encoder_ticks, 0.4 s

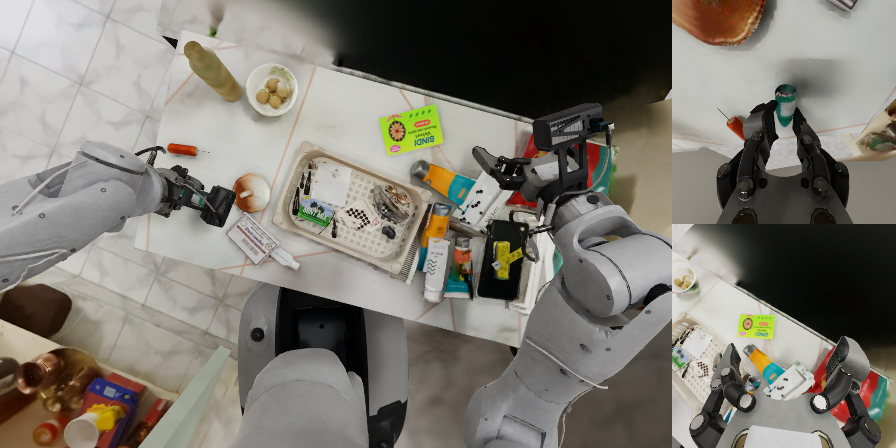R joints -87 -74 113 -118 -57 -25 66, 453 -341 174, 78 23 -58, 27 -96 -1, 121. L joints -1 -48 28 -91 57 -48 -32, 388 237 26, 0 0 -100, -91 42 0, 19. Camera 359 -63 705, -7 0 -100, -4 -100 0
1054,1207,3338,706,1400,1760,2801,121,2039,1505,2368,1013,2691,1507,1685,19

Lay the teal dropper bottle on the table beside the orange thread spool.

1054,1207,3338,706,1400,1760,2801,121,2023,1488,2407,1025,2690,1530,1708,44
